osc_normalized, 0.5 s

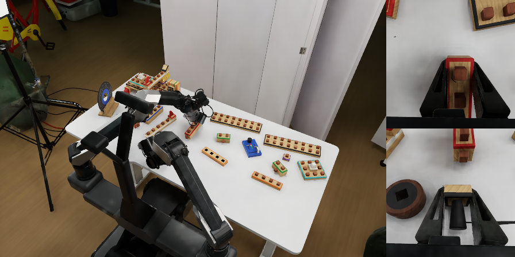R 310 46 18, 94 0 -35, 0 -100 -1, 31. L 492 36 42, 56 -3 -82, -1 -100 3, 31. Camera -457 -517 1042, 61 38 -69, 53 -85 0

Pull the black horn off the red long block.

[0.003, -0.001, 0.114, 0.000, -0.001, -0.001, 1.00, -0.066, 0.013, -0.066, 0.040, 0.092, 0.003, 1.00]
